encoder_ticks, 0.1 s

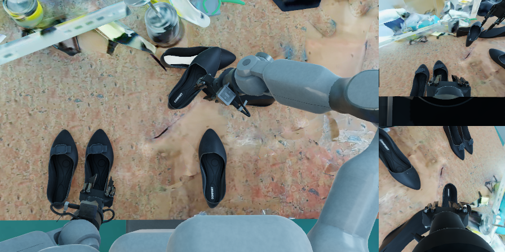R joints 30 62 -107 85 14 7 -23, 495 -23 92, 11 41 -91, 57 72 39, 43. L joints 97 -12 8 -133 -57 4 -51, 229 270 111, 62 -1 -78, -18 -98 -13, 44. Camera 118 15 1388, 20 0 -98, -1 -100 0
2394,2758,835,3011,2211,2124,1786,43,3147,1914,2135,539,1396,2097,1463,44

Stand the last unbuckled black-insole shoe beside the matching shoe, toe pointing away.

2386,2766,837,3001,2211,2123,1787,44,3147,1914,2135,539,1396,2097,1463,44
